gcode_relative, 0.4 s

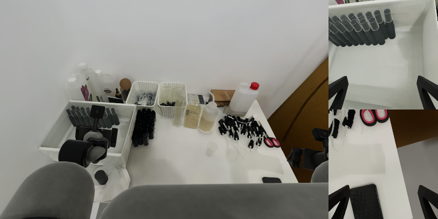R 323 -462 132, 41 -12 -91, -29 -96 0, 89. L 433 294 176, 74 15 -66, 1 -98 -21, 89. Base. Camera 63 57 696, 69 -2 -73, -1 -100 1

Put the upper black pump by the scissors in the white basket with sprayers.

M100 (base) 17.4 9.1 0.0
